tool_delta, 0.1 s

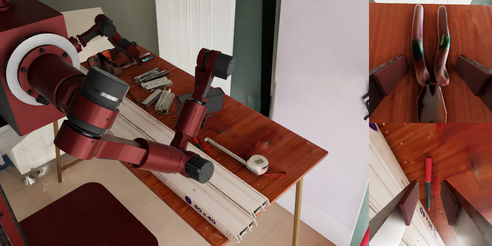R 52 800 991, -3 100 7, 94 0 35, 31. L -241 856 1600, 41 84 36, 67 -1 -74, 75. Camera 873, 0 62 79, 100 0 0

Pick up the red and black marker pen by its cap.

R502496538500500501499 L514500478500500500499
